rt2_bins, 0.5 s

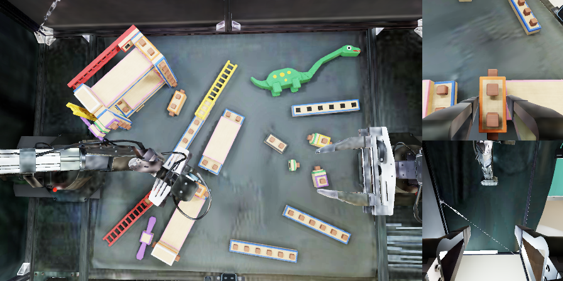R -7 -161 361, -2 98 20, -100 -2 0, 60. L -52 96 89, -35 -54 -77, -87 48 6, 31. Camera -6 5 862, 10 6 -99, 0 -100 -6

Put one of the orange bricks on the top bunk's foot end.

0 128 128 128 128 128 128 0 128 128 122 128 128 128 255
